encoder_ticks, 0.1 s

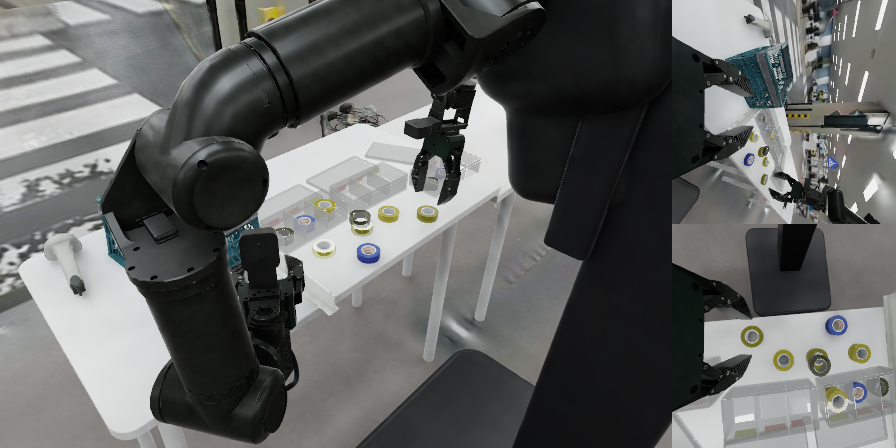R joints 78 -133 -38 -114 -58 32 2, 293 -217 58, 2 18 -98, 99 -12 0, 71. L joints 131 104 48 -81 37 -77 28, 253 311 174, 79 -55 -26, -57 -82 1, 61. Camera -291 667 709, 59 -56 -58, -69 -72 0
2935,539,1618,750,1391,2416,2066,71,3542,3235,2594,1122,2474,1171,2364,61

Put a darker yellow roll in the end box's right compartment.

2977,518,1615,794,1398,2392,2060,72,3542,3235,2594,1122,2474,1171,2364,60
